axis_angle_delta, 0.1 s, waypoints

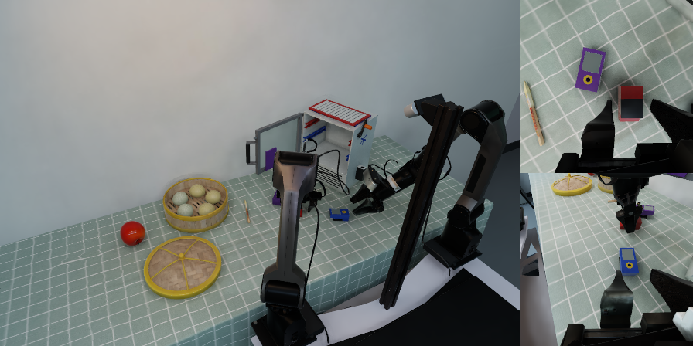R 243 -117 57, 35 67 -65, 88 -47 -1, 51. L 358 32 27, 29 -19 -94, -54 -84 0, 69. Camera -441 580 841, 73 -37 -58, -45 -89 0

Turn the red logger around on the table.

right position: 0.0 0.0 -0.1; rotation: -0.22 -0.92 -0.32 0.5; gripper: 5.2
left position: 0.3 0.1 -0.5; rotation: -0.04 0.00 1.00 0.6; gripper: 7.0
